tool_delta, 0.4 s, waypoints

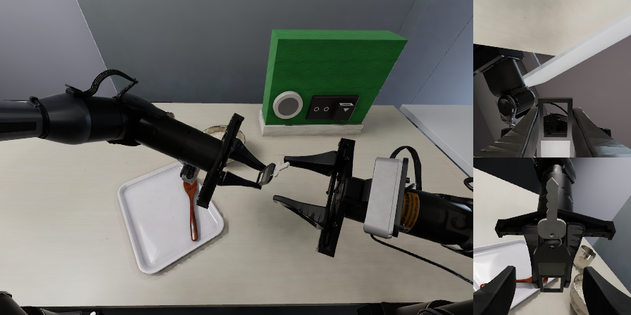R 82 238 187, -92 8 39, 32 -43 84, 55. L 36 270 224, 90 41 -15, 34 -46 82, 26. Camera 459, 1 71 70, 100 -2 0

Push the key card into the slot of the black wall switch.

R497502523499501500497 L500500500500500500474
